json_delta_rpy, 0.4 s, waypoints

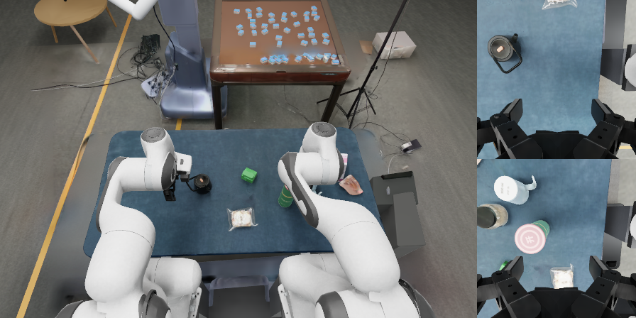R 336 -244 318, 1 0 -100, -100 0 -1, 82. L 324 244 311, -2 1 -100, -100 2 2, 85. Camera -159 11 1263, 54 -1 -84, -2 -100 0

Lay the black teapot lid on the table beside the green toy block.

{"right": {"position": {"x": 30.0, "y": 78.1, "z": -30.3}, "rotation": {"roll": 0.0, "pitch": 0.0, "yaw": -8.8}, "grip": 0.28}}
